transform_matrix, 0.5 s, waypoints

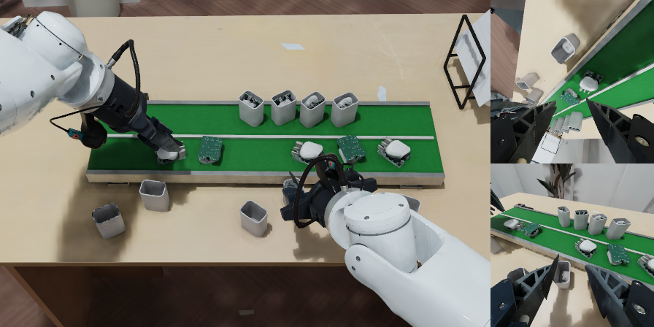R 520 -64 83, 74 29 -61, 37 -93 1, 43. L 572 164 115, 11 -52 -85, 76 59 -26, 50. Camera 3 -3 869, 57 4 -82, 4 -100 -2
right matrix: 0.562 0.370 0.740 0.520 0.229 -0.929 0.290 -0.064 0.795 0.006 -0.607 0.083; gripper: 0.043
left matrix: -0.637 0.763 0.110 0.572 0.617 0.590 -0.521 0.164 -0.462 -0.264 -0.847 0.115; gripper: 0.050

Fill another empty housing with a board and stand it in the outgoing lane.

right matrix: 0.551 0.340 0.763 0.503 0.198 -0.941 0.276 -0.055 0.811 -0.001 -0.585 0.078
left matrix: -0.442 0.891 0.106 0.582 0.802 0.445 -0.397 0.184 -0.401 -0.091 -0.911 0.104; gripper: 0.051
